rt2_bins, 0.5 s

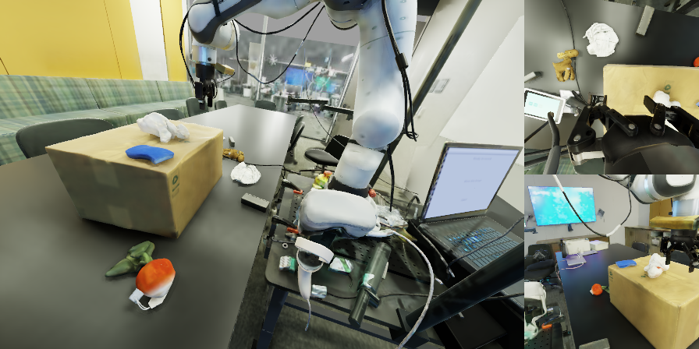R 633 -132 366, -1 0 -100, -17 99 0, 83. Camera 194 565 512, 17 -86 -49, -95 -27 15

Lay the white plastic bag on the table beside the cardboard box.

0 139 183 139 128 127 176 19
